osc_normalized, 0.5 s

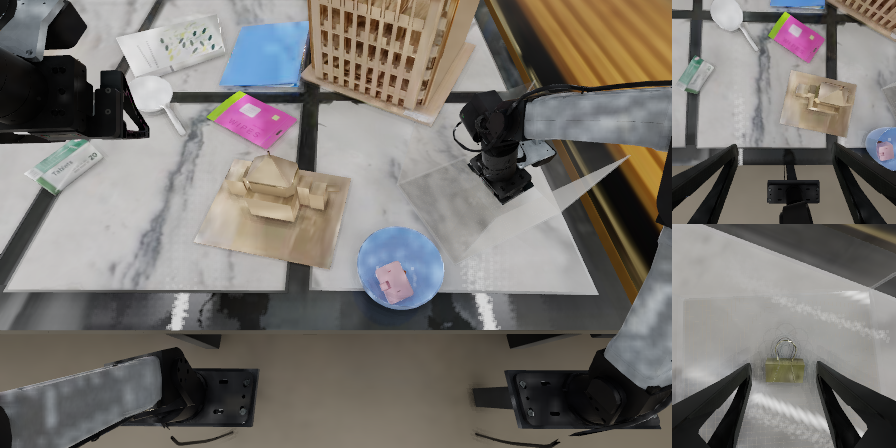R 407 -281 19, 19 -45 -87, -91 -41 1, 69. L 270 357 306, 45 -1 -89, 3 -100 2, 98. Camera 2 77 556, 50 0 -87, 0 -100 0

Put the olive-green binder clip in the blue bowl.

[-0.001, -0.001, -0.004, -0.004, -0.010, 0.000, 0.03, 0.000, 0.000, 0.000, 0.000, 0.000, 0.000, -1.00]
